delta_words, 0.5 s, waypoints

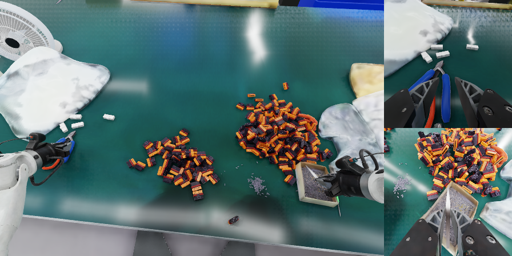R 436 650 231, -23 88 42, 88 0 47, 8. L -498 677 385, 7 65 75, 100 -5 -6, 33. Camera 724, 0 82 57, 100 0 0

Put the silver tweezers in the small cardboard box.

R right 6 down 4 away 4 cw 1 tipright 1 close 8 L down 3 away 1 close 1
